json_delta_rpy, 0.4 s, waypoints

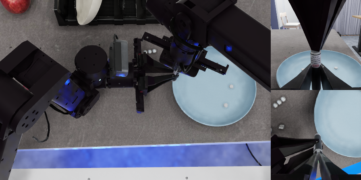R 274 -85 128, 0 1 -100, -44 -90 -1, 3. L 276 -79 88, 3 -100 0, -100 -3 1, 12. Camera 2 23 845, 30 -2 -95, -1 -100 2

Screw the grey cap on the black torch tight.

{"right": {"position": {"x": 1.7, "y": -0.9, "z": -0.8}, "rotation": {"roll": -0.3, "pitch": -0.2, "yaw": -0.2}, "grip": 0.00}, "left": {"position": {"x": 0.9, "y": 0.2, "z": -0.2}, "rotation": {"roll": 0.2, "pitch": -0.5, "yaw": 0.5}, "grip": 0.00}}
